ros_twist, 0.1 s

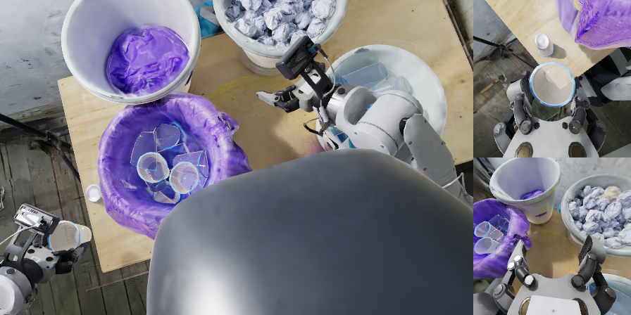R 422 -126 303, 71 53 -47, 58 -81 -4, 109. L 205 385 205, 40 -28 -87, -58 -82 0, 74. Camera 177 17 957, 15 -4 -99, -24 -97 0

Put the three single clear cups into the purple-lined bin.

right_twist: {linear: {x: 0.000, y: 0.000, z: 0.000}, angular: {x: 0.00, y: 0.00, z: 0.00}}
right_gripper: {position: 0.110}
left_twist: {linear: {x: 0.009, y: -0.005, z: 0.013}, angular: {x: 0.00, y: 0.00, z: 0.00}}
left_gripper: {position: 0.068}
